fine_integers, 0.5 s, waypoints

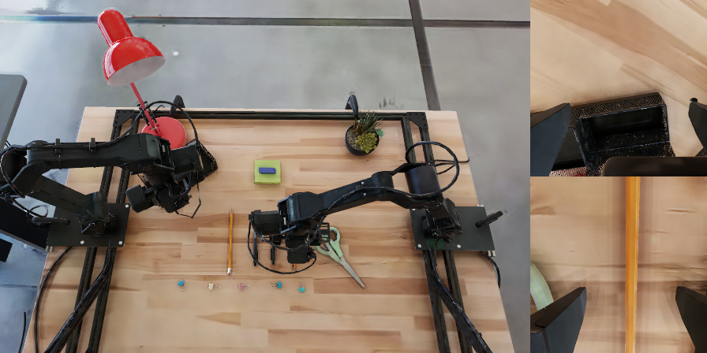R -34 -68 16, 0 -1 -100, 0 100 -1, 60. L 57 255 112, 1 -1 -100, -50 87 -1, 79. Camera -304 7 1029, 41 0 -91, 1 -100 0
-3386,-6807,1571,22,-31413,79,6018,5733,25460,11184,-8037,30332,-163,7868

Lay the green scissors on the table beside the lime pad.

-3925,-8722,3772,1589,-31381,47,6078,5737,25452,11188,-8047,30326,-88,7980
